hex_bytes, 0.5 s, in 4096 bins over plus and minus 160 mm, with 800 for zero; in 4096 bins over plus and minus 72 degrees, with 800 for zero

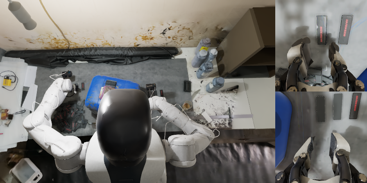R 119 1256 348, -4 93 37, 99 0 11, 33. L -486 1306 453, -4 96 26, 99 0 14, 34. Camera 1351, 1 95 31, 100 -1 0

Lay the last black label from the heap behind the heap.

800800800800800800B763855495B08F574751BB7F
